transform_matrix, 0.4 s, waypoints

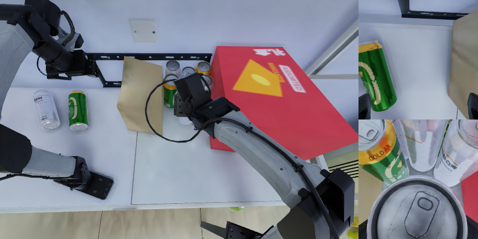R 347 45 158, 60 25 -76, 35 -93 -3, 67. L 287 398 215, 28 0 -96, 37 -92 11, 91. Camera 7 0 693, 44 9 -89, 32 -95 6
right matrix: 0.716 0.355 0.602 0.347 0.249 -0.934 0.255 0.045 0.652 -0.032 -0.757 0.158; gripper: 0.067
left matrix: 0.884 0.371 0.284 0.287 0.387 -0.922 0.000 0.398 0.262 0.110 -0.959 0.215; gripper: 0.091

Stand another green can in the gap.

right matrix: 0.678 0.329 0.657 0.365 0.236 -0.944 0.229 0.043 0.696 0.000 -0.718 0.165; gripper: 0.026
left matrix: 0.875 0.475 0.092 0.266 0.478 -0.879 -0.005 0.446 0.079 0.048 -0.996 0.178; gripper: 0.092
